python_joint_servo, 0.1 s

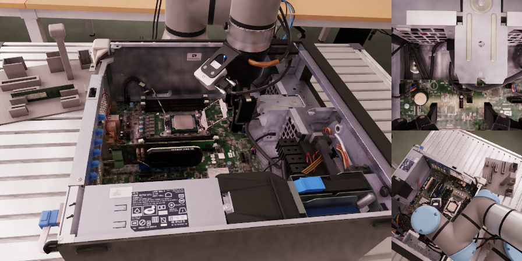R joints 79 -102 143 -132 -90 78, 329 71 55, 0 1 -100, 100 1 0, 68. Camera 771 -91 474, -68 13 -72, 12 99 7
arm.servo_j([1.372, -1.777, 2.499, -2.304, -1.563, 1.367])
arm.gripper.move(0.068)

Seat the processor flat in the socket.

arm.servo_j([1.338, -1.814, 2.482, -2.251, -1.562, 1.333])
